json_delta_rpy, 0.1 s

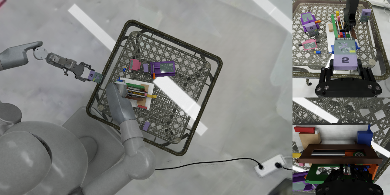R 446 9 104, 8 5 -100, -56 83 0, 13. L 380 198 183, 37 -79 -49, -91 -42 -1, 50. Camera 414 -191 1491, 7 7 -99, 71 -70 0

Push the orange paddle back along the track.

{"right": {"position": {"x": -0.2, "y": -0.4, "z": -1.9}, "grip": 0.20}, "left": {"grip": 0.10}}
